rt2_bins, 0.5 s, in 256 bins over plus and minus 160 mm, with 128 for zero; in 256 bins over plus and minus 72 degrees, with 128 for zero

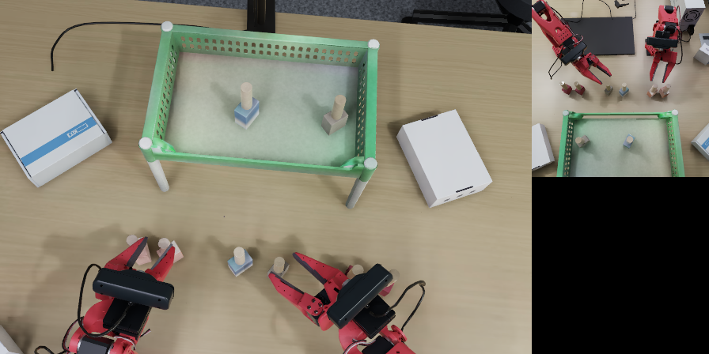R 163 -30 101, 70 65 -29, 69 -72 3, 35. L 173 151 112, 86 -16 -48, 22 97 7, 32. Camera 4 7 831, 36 1 -93, 6 -100 2

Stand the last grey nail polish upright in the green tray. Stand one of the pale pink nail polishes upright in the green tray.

0 134 139 93 126 131 130 175 140 120 96 128 127 125 163
